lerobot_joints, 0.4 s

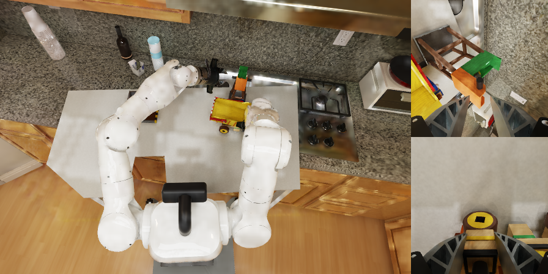R joints -116 88 78 -107 2 -31 -3, 461 -298 90, 27 -8 -96, 24 97 -1, 31. L joints -33 -85 39 -55 113 7 32, 637 -170 282, 48 -71 -52, 62 -15 77, 25. Camera -117 -39 1085, 48 -3 -88, -3 -100 2
{"right_j1.pos": -115.6, "right_j2.pos": 88.0, "right_j3.pos": 77.8, "right_j4.pos": -106.5, "right_j5.pos": 2.3, "right_j6.pos": -31.1, "right_j7.pos": -2.8, "right_grip.pos": 36, "left_j1.pos": -33.1, "left_j2.pos": -84.5, "left_j3.pos": 39.0, "left_j4.pos": -55.4, "left_j5.pos": 113.0, "left_j6.pos": 7.5, "left_j7.pos": 31.5, "left_grip.pos": 29}

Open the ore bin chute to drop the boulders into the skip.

{"right_j1.pos": -115.7, "right_j2.pos": 88.0, "right_j3.pos": 77.8, "right_j4.pos": -106.5, "right_j5.pos": 2.3, "right_j6.pos": -31.1, "right_j7.pos": -2.8, "right_grip.pos": 0, "left_j1.pos": -29.8, "left_j2.pos": -87.9, "left_j3.pos": 39.1, "left_j4.pos": -50.0, "left_j5.pos": 113.2, "left_j6.pos": 8.9, "left_j7.pos": 32.4, "left_grip.pos": 30}
